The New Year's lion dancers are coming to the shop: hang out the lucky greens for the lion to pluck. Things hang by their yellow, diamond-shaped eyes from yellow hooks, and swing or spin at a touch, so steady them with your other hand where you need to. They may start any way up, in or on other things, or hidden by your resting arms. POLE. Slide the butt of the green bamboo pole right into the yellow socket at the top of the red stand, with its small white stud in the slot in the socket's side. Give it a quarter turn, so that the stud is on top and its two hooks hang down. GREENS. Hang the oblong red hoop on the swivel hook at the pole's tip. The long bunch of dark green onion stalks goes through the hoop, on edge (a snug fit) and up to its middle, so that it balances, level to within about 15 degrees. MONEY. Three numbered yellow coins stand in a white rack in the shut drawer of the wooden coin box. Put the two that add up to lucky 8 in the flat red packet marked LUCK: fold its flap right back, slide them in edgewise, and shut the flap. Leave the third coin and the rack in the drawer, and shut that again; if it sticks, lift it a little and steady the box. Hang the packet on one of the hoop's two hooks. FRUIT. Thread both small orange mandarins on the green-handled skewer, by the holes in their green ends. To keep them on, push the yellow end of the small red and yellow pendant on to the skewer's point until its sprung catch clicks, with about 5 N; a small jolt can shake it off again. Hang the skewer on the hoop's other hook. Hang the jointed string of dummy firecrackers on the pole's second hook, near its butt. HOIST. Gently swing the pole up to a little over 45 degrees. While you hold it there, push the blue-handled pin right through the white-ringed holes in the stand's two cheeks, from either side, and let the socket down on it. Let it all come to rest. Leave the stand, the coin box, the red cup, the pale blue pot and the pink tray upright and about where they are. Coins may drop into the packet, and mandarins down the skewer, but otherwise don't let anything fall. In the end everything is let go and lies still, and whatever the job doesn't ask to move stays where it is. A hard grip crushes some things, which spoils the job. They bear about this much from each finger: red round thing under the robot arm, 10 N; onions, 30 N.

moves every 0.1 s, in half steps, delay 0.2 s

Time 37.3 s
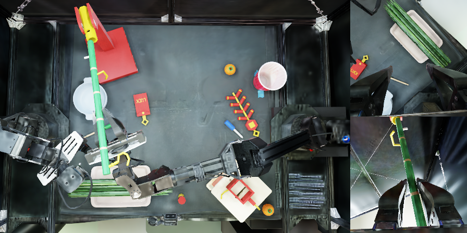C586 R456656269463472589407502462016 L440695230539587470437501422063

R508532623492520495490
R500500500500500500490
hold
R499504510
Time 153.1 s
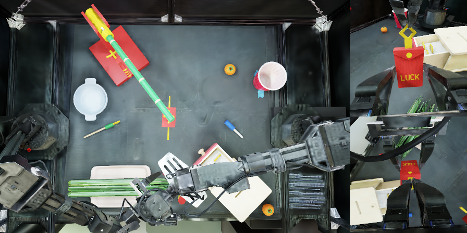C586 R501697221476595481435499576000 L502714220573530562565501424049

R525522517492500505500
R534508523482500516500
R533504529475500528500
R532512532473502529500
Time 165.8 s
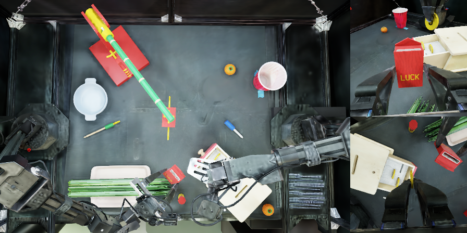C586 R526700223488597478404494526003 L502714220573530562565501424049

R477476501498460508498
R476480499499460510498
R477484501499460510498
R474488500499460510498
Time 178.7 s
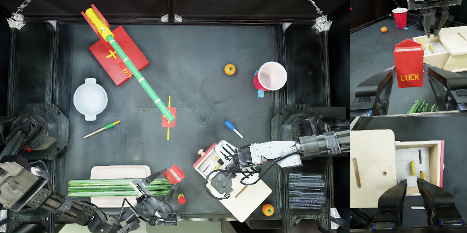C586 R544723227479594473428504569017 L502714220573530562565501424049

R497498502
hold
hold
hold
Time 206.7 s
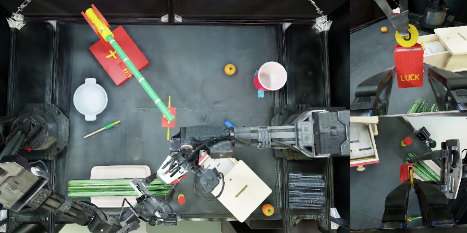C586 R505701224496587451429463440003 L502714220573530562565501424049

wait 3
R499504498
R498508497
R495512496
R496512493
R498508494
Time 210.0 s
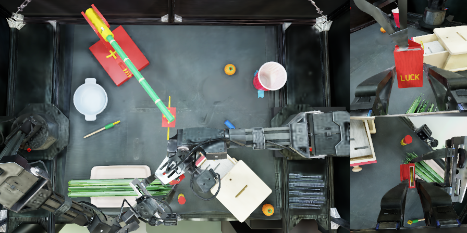C586 R504705223496587451429463440011 L502714220573530562565501424049

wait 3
R513472509497502499520
R525446517497504499520
R549454521485512498512
R564478523473524496500
R561498521468530494500
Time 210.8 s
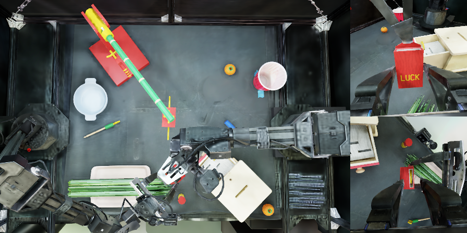C586 R508701224497585448428462442030 L502714220572530562565501424049

R555508515465530494500
R544512512465530494500
R537514510465530494500
R530514509465532494500
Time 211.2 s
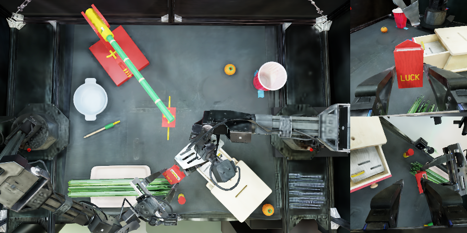C586 R518702226489573433418455464031 L502714220572530562565501424049

R524514508463532495500
R518514510462532493500
R514512510464530492500
R511512510464530492500
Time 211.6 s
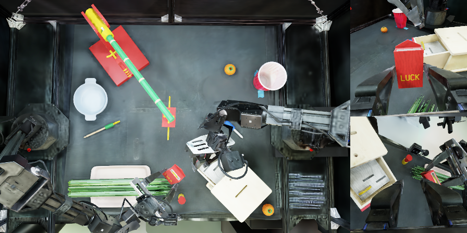C586 R523705227478558421413453489031 L502714220572530562565501424049

R507512507464530492500
R503512508464532492500
R500514507463532490500
R494518506463530490500
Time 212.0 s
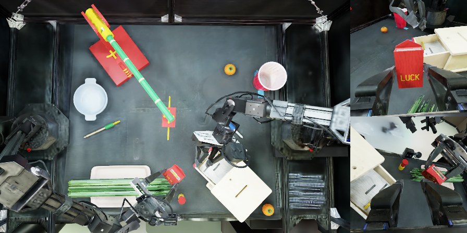C586 R525706228465541416411456515031 L502714220573530562565501424049

R491520508463530490500
R488518508462530489500
R485516507460530490500
R483516506460530490500
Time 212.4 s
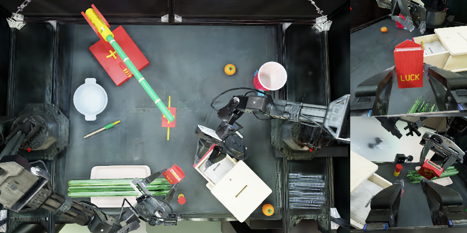C586 R523709229452525416415466539031 L502714220573530562565501424049

R483516506461530492500
R479516504463528490500
R477516501463528490500
R469516496463526490500
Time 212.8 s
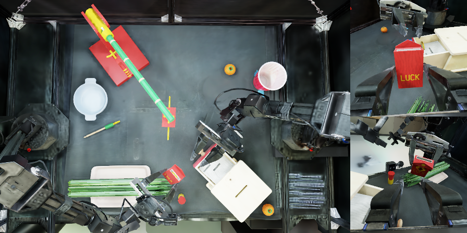C586 R519710231437509423423480561031 L502714220573530562565501424049

R468514494464524492500
R478512495475516495500
R485508491486508497500
R487506487494504499500
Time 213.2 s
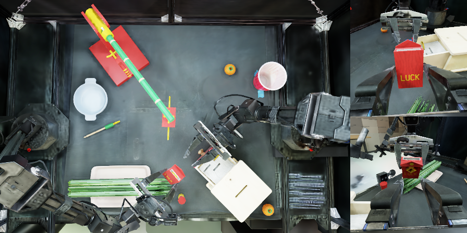C586 R513712231426496433433497574031 L502714220573530562565501424049

R488504484
R488502484
R484500486497500499500
R484500486
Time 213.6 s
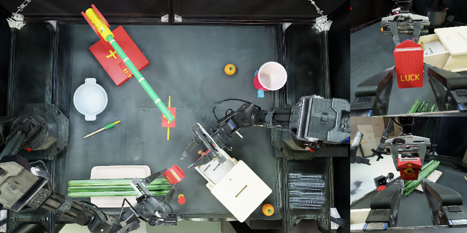C586 R511713229425496435435499576031 L502714220573530562565501424049

R486500485
R491502489
R494500494
R497500495
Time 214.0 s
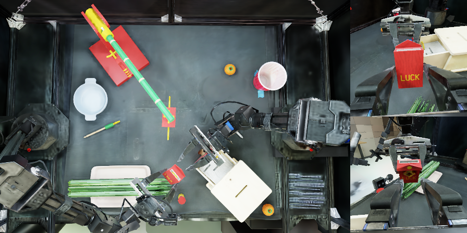C586 R509713227424496435435499576031 L502714220573530562565501424049

R496500498
hold
hold
hold
hold
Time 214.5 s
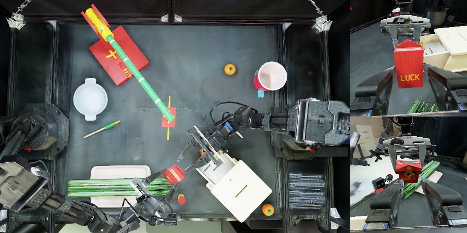C586 R508713227424496435435500576031 L502714220573530562565501424049

hold
hold
hold
hold
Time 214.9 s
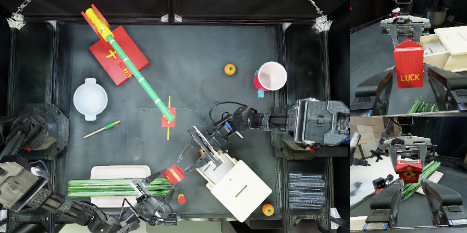C586 R508713227425495435434500576031 L502714220573530562565501424049

R488498489498502501500
R477498475
R481494474499500503500
R489492483
R496488500
R500486507
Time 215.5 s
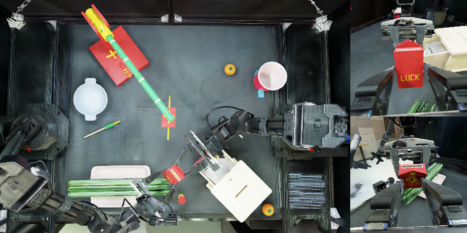C586 R506712223425494434434500575031 L502714220573530562565501424049

R504482510
R506478510
R508476512503502498500
R508474512507502496500
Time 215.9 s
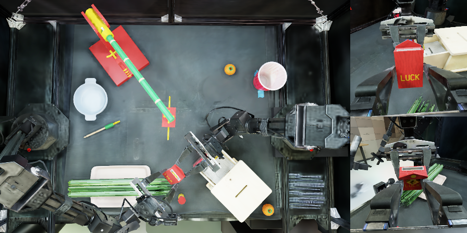C586 R506711223425495434434501575031 L502713220573529562565501424049

R505474511509504492500
R502474511514504489500
R501476509516504488500
R499474506517502486500
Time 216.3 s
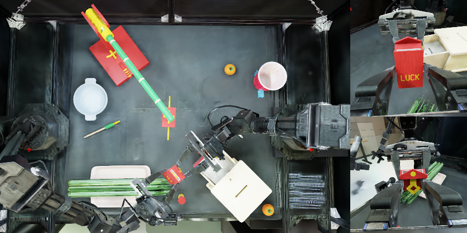C586 R507708223425503434434502575031 L502713220573529562565501424049

R494476502517502486500
R487474499519502488500
R484476494519500488500
R483476492519500488500
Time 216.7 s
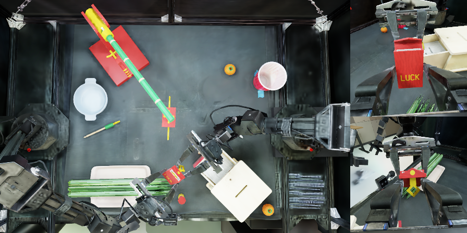C586 R507707224426518436435503576031 L501714220573530562565501424049

R481478493518500491500 L503498505
R480482491516500492500 L503498508
R479486490513500494500 L504498510
R481490489511500498500 L505496508
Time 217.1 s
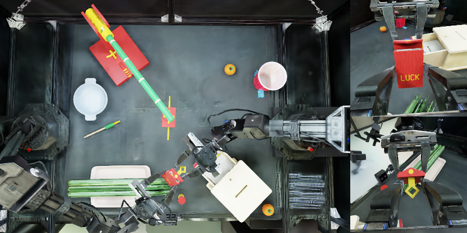C586 R505707222429533438435503576031 L501714218573530561564501423049

R485488491507500500500 L506494510
R488488493 L506494513
R491488496 L509492513
R492488495 L509492513
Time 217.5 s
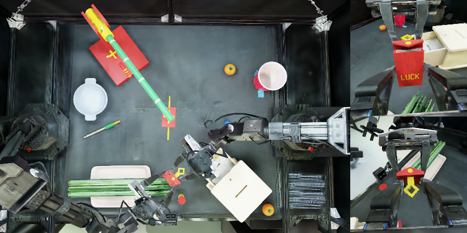C586 R504707221430538439435501576031 L501715218573531561564500423049

R493488497 L506494513
R493488497 L506494513
R493488497 L506494513
R493490497 L506494513
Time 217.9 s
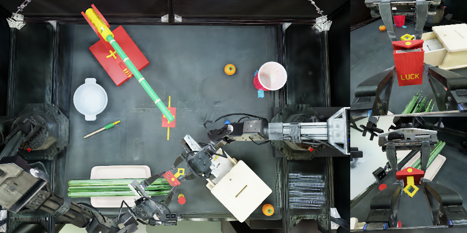C586 R504707221430538439435501576031 L501714218573531561564500423049

R493490497 L506496513
R493490497 L505498511
R493490497 L504498510
R493490497 L502496511
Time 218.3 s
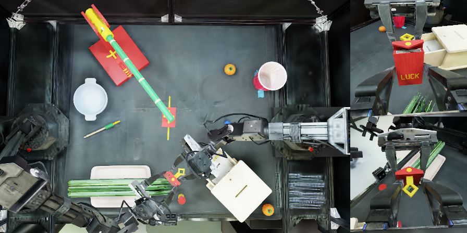C586 R503707221430538439435501576031 L501714218574530561563501423049

R493490497 L502500511
R493490497 L502500511
R493490497 L501500509
R493490497 L501500509
R492490495 L501500509
R492490495 L501500509
R495490496 L501500509
R494490494 L501500509
R501492502 L501500509
R507492507 L501500509
R507490507 L501500509
R508490509 L500500507
R511490510
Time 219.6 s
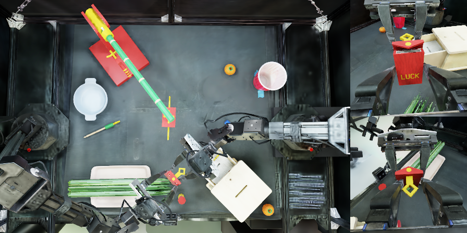C586 R504706223430537439435500576031 L502714219573529561564501423049

R513490509 L496502498
R514482507495496503500 L496502493
R514476507493496507500 L495502492
R510482508494498506500 L495502489
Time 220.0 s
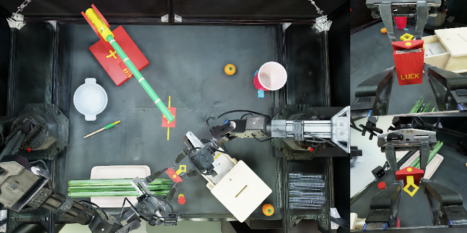C586 R505705224430537438434500575031 L502714221572529563565501424049

R505492508 L495500484
R503498505 L495500484
R503498505 L496500486
R503498505 L497500488
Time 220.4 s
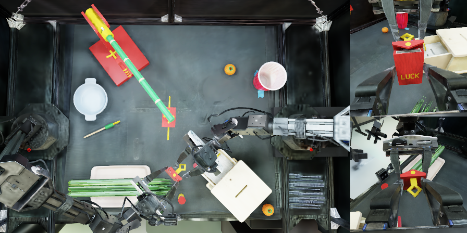C586 R506703224430533436433501574031 L502714222572530563566501425049

R503500505 L499498491
R502498506 L498498494
R502500506
R500498504
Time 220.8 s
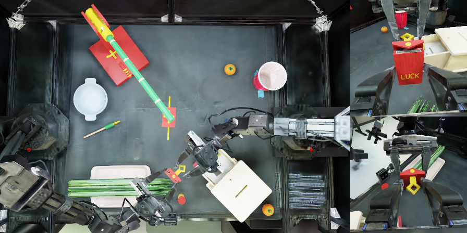C586 R507703224430533436433501574031 L502714220572530562565501424049

hold
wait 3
R492502495
R486502490503498498500
R482502487504498495500
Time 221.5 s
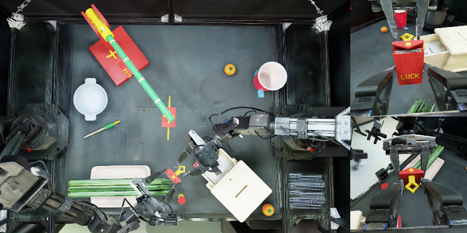C586 R507703225430533437433500575031 L502714220572530562565501424049

R482500483506498494500
R482498483509498492500
R482496483511498488500
R482498483513498487500
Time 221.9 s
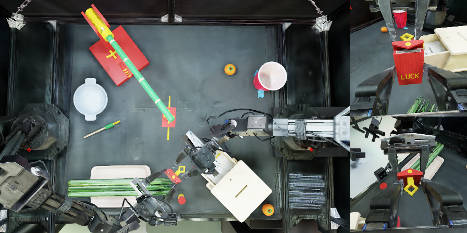C586 R505704224431538438433501575031 L502714220572530562565501424049

R482498483514498489500
R485502484515498490500
R485504484513496491500 L503500505
R485508484510496494500 L505498508
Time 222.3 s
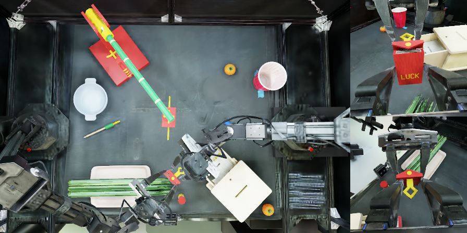C586 R503704222435549442434502575031 L501714219573530561564501423049

R484512486508498495500 L506498510
R487510487506498498500 L506496510
R489506490 L508496512
R489504490 L509494513
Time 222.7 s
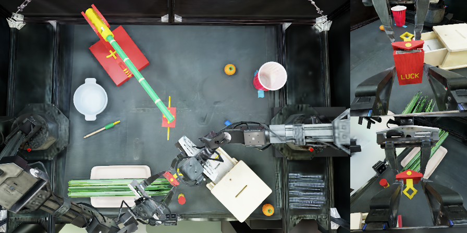C586 R502705221437554443433501575032 L500715218573531561564501423049

R492506491 L509494513
R492504491 L509494513
R492504491 L510494512
R491506489 L510494512
R491506489 L509494513
R492506491 L509494513
R492506491 L510494512
R492506491 L510494512
R492506491 L510494512
R492506491 L510494512
R497502495496498505507 L510494512
R502500499490498511507 L510494512
R503502501491500508500 L510496515
R507502500490502506500 L508496516
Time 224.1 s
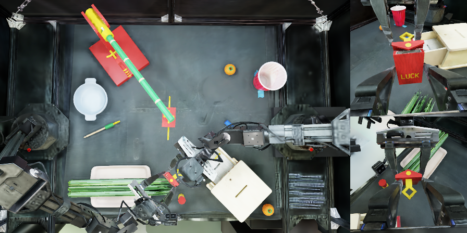C586 R502704221436550442432499574038 L501714218573531561564501423049

R509500504489502509500 L506498513
R509500504488500508500 L505500511
R508498502487500509500 L502500506
R511498502486500511500
